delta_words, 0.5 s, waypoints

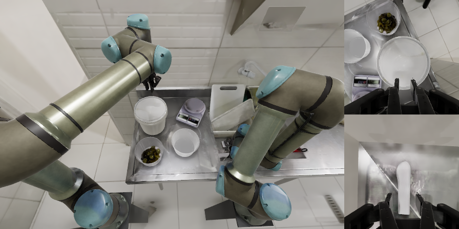R 397 970 388, 0 100 -1, -10 1 100, 48. L -113 512 551, 1 100 0, -91 1 41, 25. Camera 828, 0 80 60, 100 0 0

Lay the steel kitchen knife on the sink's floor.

R right 1 up 133 away 1 tipaway 0 close 1 L right 0 tipaway 0 close 1
